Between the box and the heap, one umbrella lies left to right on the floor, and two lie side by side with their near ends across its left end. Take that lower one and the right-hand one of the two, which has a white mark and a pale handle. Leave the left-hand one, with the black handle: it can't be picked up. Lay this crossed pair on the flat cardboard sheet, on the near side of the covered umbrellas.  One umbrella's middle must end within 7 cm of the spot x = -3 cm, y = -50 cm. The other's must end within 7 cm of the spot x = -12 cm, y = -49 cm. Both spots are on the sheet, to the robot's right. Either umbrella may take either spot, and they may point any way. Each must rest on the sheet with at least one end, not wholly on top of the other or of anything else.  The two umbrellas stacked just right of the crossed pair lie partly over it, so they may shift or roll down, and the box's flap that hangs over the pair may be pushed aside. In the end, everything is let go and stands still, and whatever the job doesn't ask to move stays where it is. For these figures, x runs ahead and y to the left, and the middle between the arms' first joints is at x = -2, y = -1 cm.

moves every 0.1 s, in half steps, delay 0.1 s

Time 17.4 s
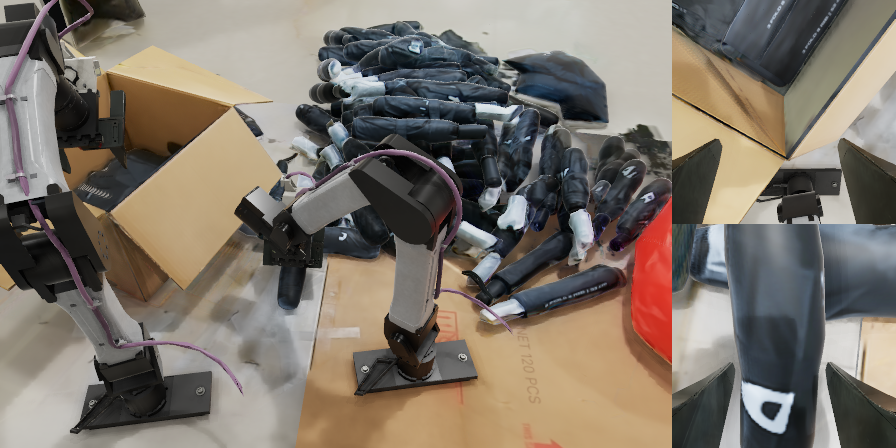C545 R481697421502575567600502494051 L403627410494587548599499514087

R500500500500500500460
R502500500500500500460
R502500500500500500460
R502498500500500500460
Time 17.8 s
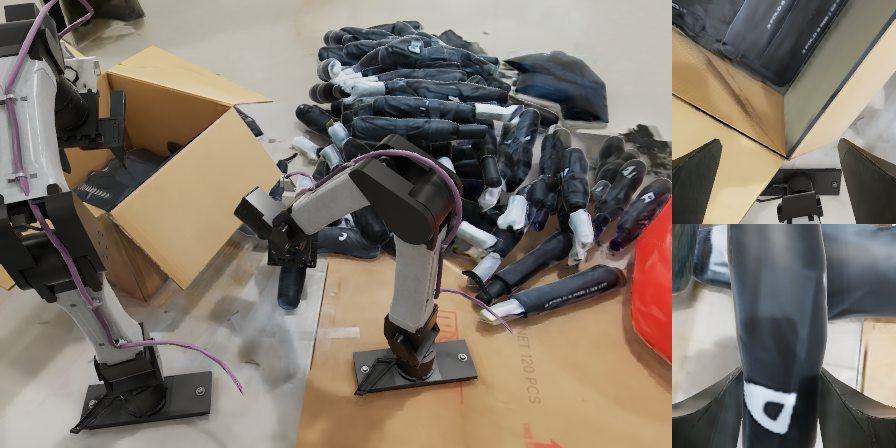C545 R480697421502574567600503495047 L403627410494587548599499514087

R502488500
R502476500
R500462500
R498448502
R491436509503500507490
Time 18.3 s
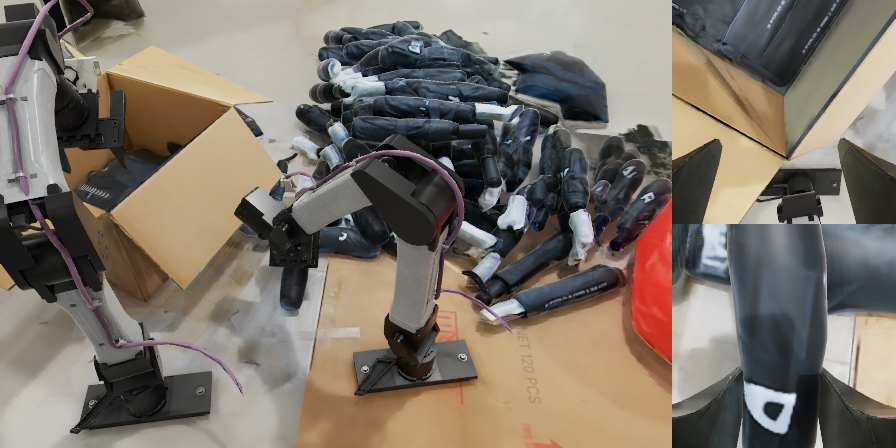C545 R483697419505576565600498495047 L403627410494587548599499514087

R481428515506500511490
R472430522510500514490
R469434528514500516490
R472442526512502514490
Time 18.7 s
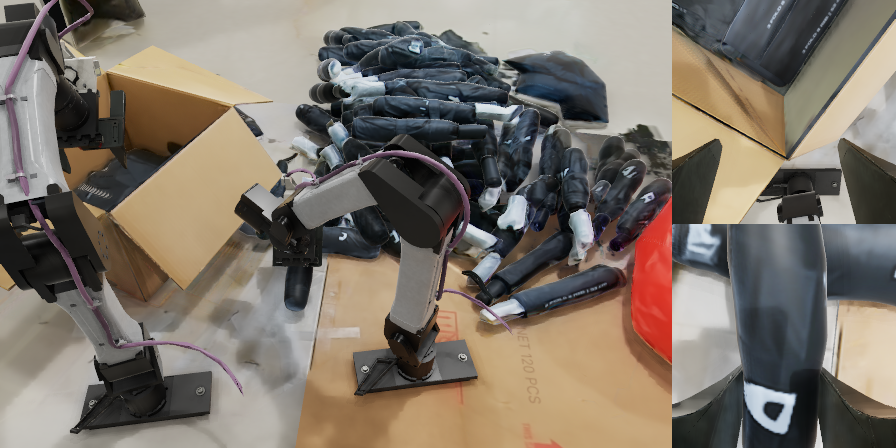C545 R484694418506578563600496495047 L403627410494587548599499514087

R476448523512502514490
R476448525512502514490
R476448525512502514490
R479454521510502512490
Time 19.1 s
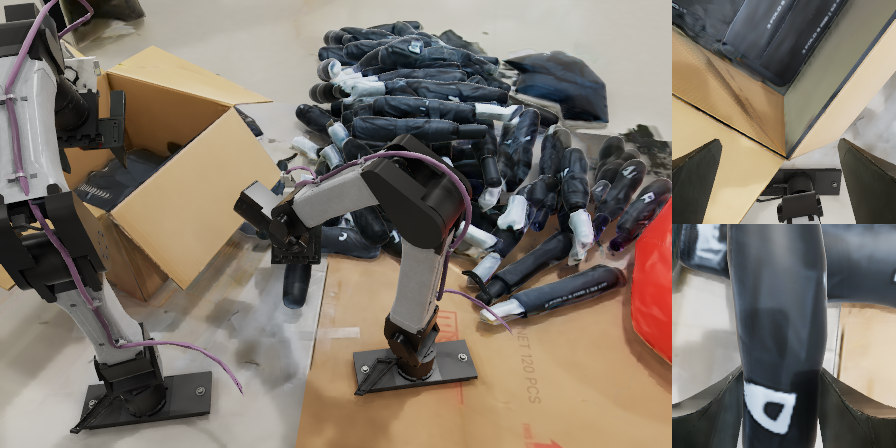C545 R482692419504576564600499495047 L403627410494587548599499514087

R490472515507502507490
R499490508
R504500503
hold
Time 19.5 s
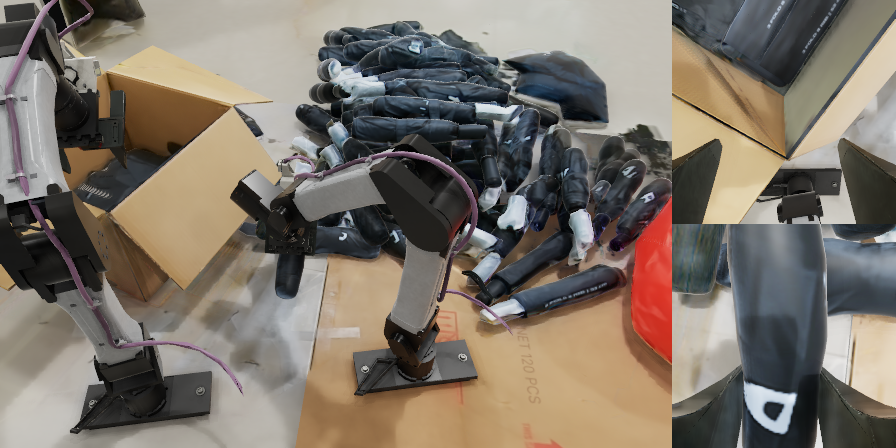C545 R480688420501575566600503495047 L403627410494587548599499514087

R506468499
R507434495500498498490
R505392495
R498364498505496505490
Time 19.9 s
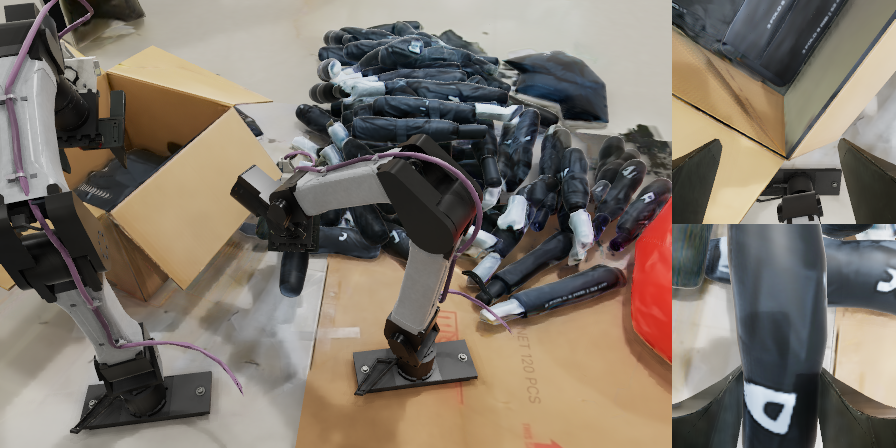C545 R483680419504576565600499495047 L403627410494587548599499514087

R507356493506494503490
R514356490506494501490
R529358482504492499490
R538356478504492499490
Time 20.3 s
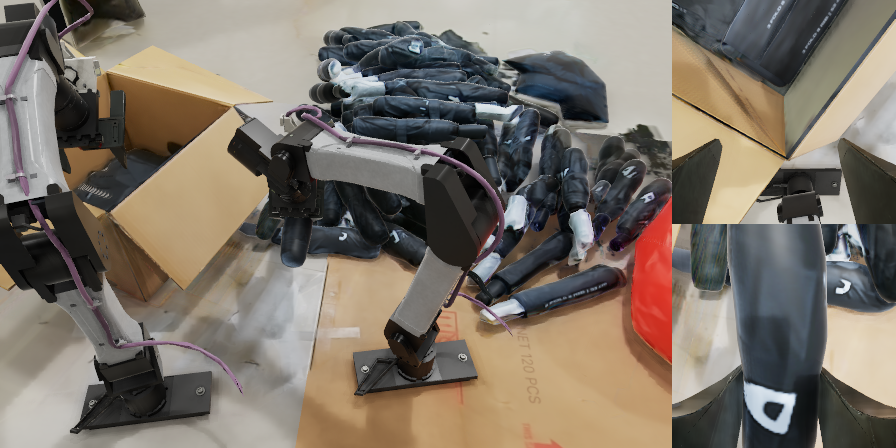C545 R487655417504576565600499496047 L403627410494587548599499514087

R564370482504496499490
R585384487504500499490
R617422500505508497490
R637452507505512497490
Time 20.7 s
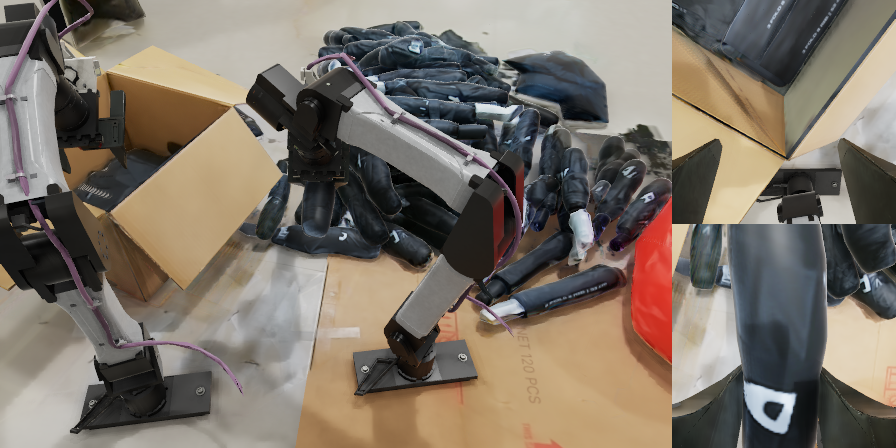C545 R501634414505573568600500493047 L403627410494587548599499514087

R649478507501512496490
R649492503495510493490
R643514492489510492490
R634530485483508493490
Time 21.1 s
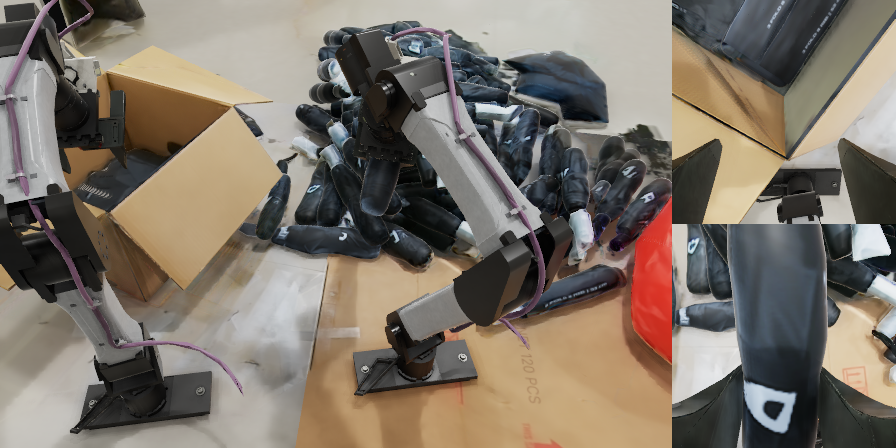C545 R531626415519568570596503472047 L403627410494587548599499514087

R625548465478510497490
R617554453477512503490
R609560448478514509490
R607560452480516513490
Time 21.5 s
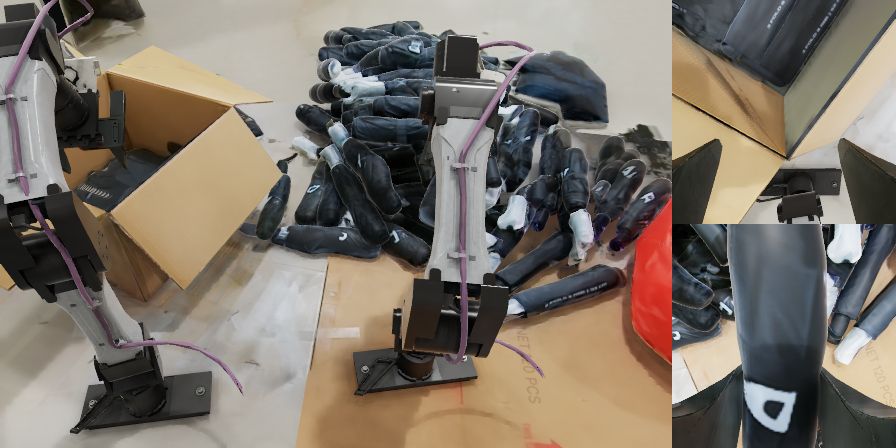C545 R558630405537573557585499447047 L403627410494587548599499514087

R604566454481512515490
R604570456485510518490
R593590450489504520490
R580606442492498523490
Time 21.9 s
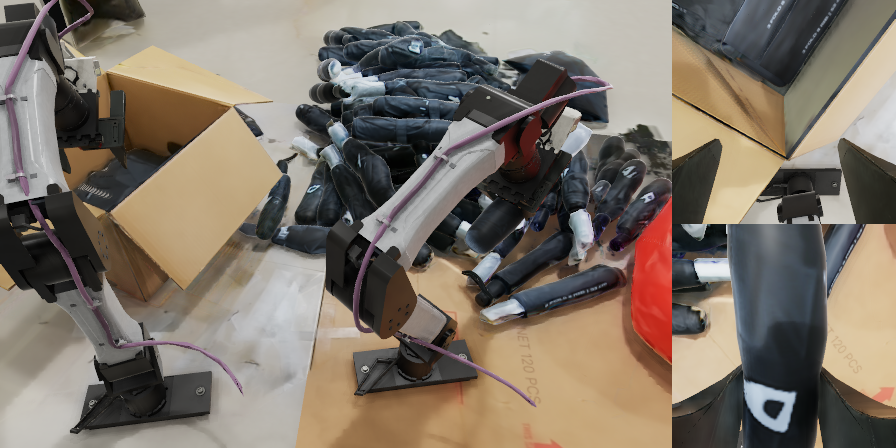C545 R579637391547579539568496427047 L403627410494587548599499514087

R563618433496492526490
R557622434500488526490
R548630437504486525490
R542636438508486524490
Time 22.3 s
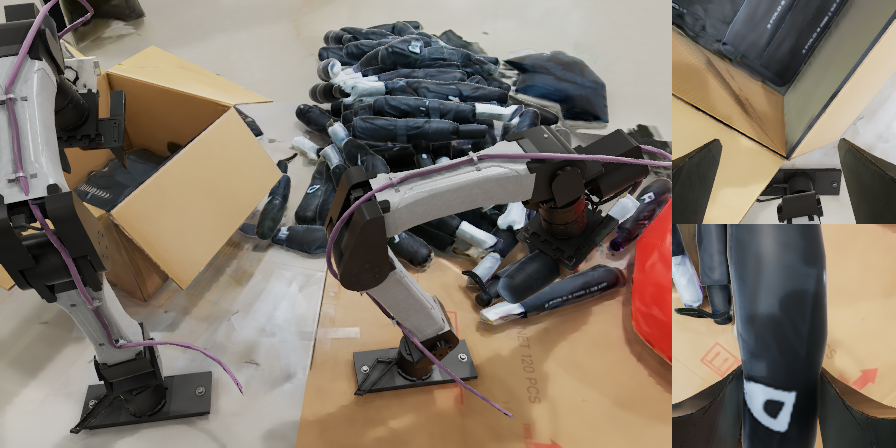C545 R591655373542586529560497420047 L403627410494587548599499514087

R516648450513486520490
R494660463516484517490
R470660483518482513490
R462656494520482511490
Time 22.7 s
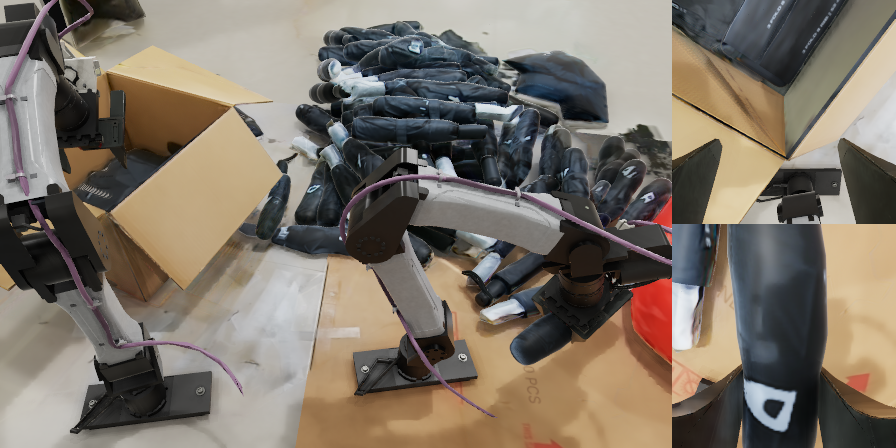C545 R594678360537589526558499418047 L403627410494587548599499514087

R464626509523482510490
R469600519523484510490
R475574529523486506490
R479564531523488506490
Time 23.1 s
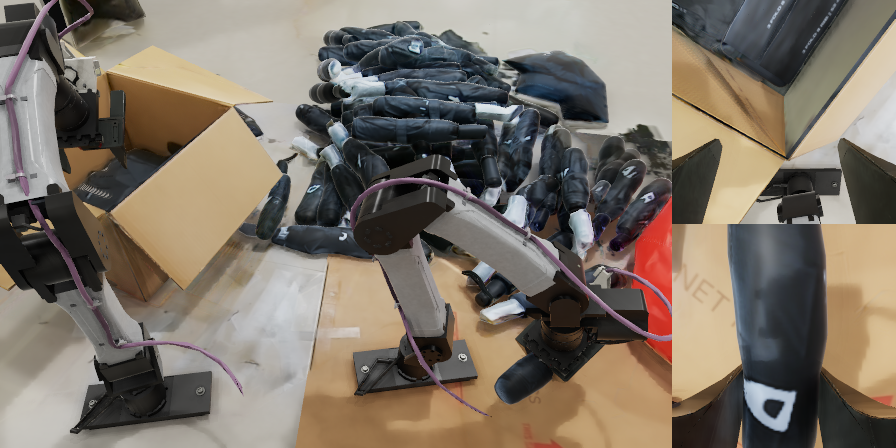C545 R592693356535590527559501420047 L403627410494587548599499514087

R479550533523488508490
R478536535521490507490
R488526524521490505540
R498524514522492503540
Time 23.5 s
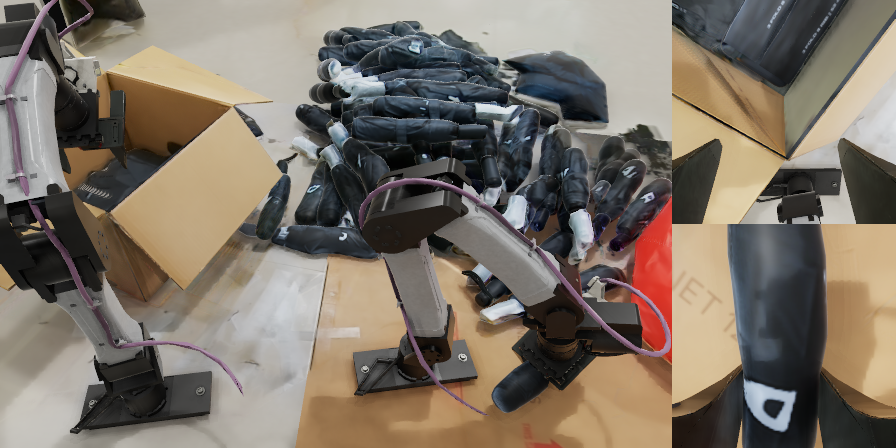C545 R591697356534590528560502420052 L403627410494587548599499514087

R496522515521492505534
R497516522520490503500
R496512526518490501500
R494512527518492503500
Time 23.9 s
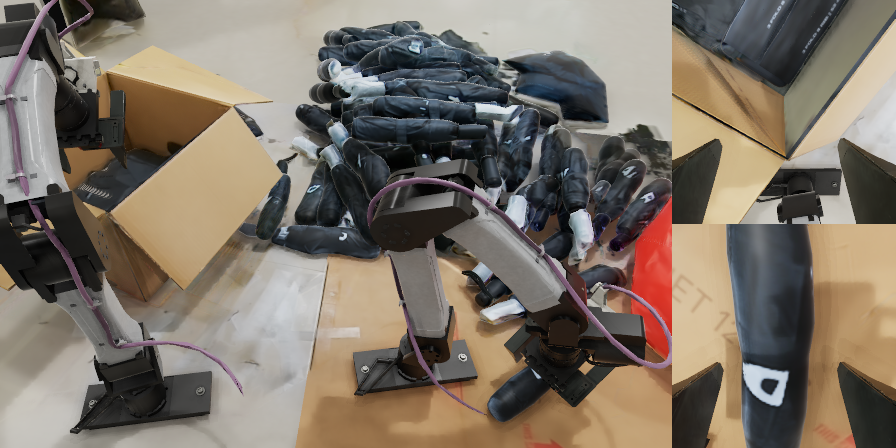C545 R592698354534589530561504421087 L403627410494587548599499514087

R492514527518494503500
R492514527518494503500
R492512525516494502500
R493510521512496502500
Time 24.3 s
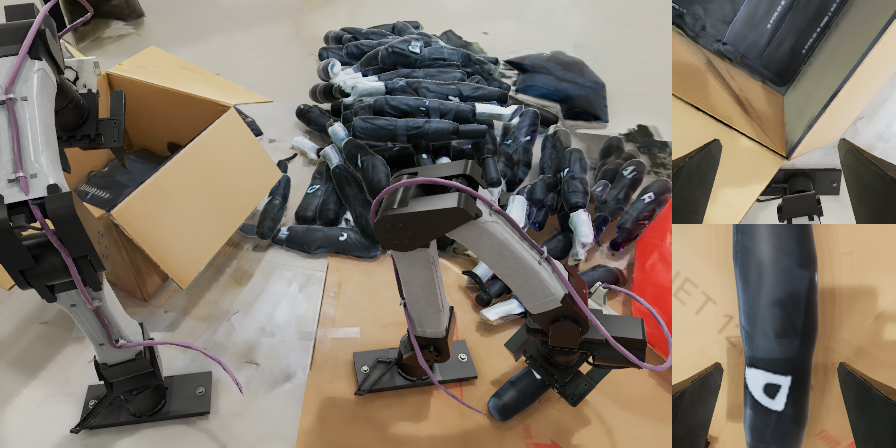C545 R592699356533588534562507422087 L403627410494587548599499514087

R492508515510498502500
R490508511506498503500
R489508506
R491506503
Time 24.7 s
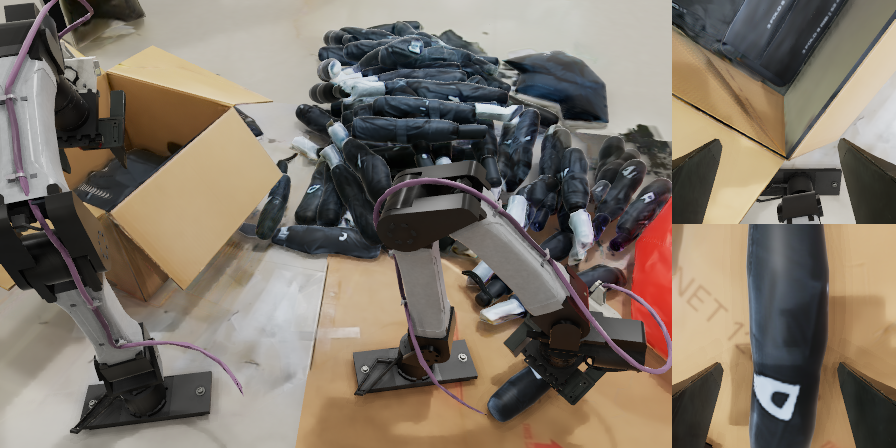C545 R592699358533587538563510423087 L403627410494587548599499514087

R494504501
R494504501
R496502499
hold
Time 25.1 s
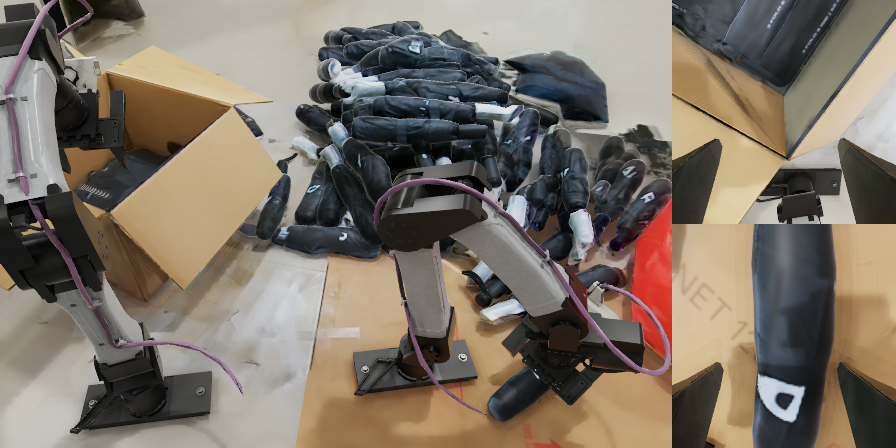C545 R591699358532587538563510423087 L403627410494587548599499514087

hold
R500478498
R505454497
R513426494
R532402487496500487500
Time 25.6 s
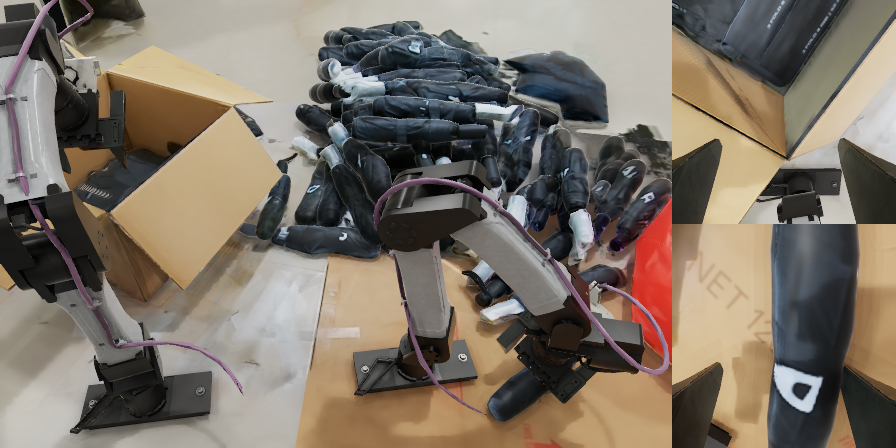C545 R588696359525588540562517424087 L403627410494587548599499514087

R533372497493496483500
R522356512492490485500
R500368551489472482500
R482392588487454482500
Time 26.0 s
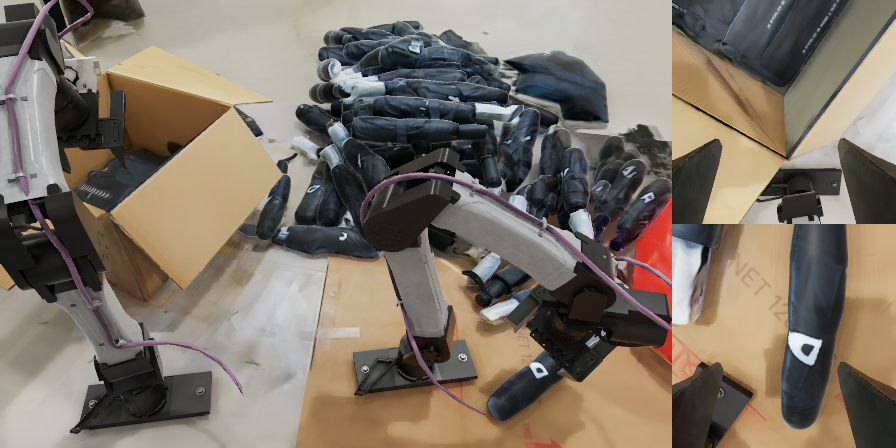C545 R588677362524588540568514428087 L403627410494587548599499514087

R458422615484446485493
R451438622484446485493
R440448622486446488492
R434452621485448490500
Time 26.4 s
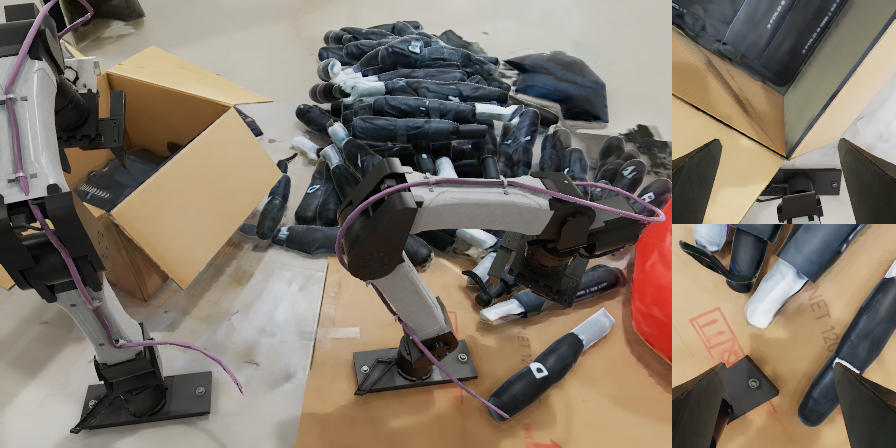C545 R578669384511590542592507461079 L403627410494587548599499514087

R418458607487444490500
R404464594490438488500
R386476571491432491500
R374482557496426489500
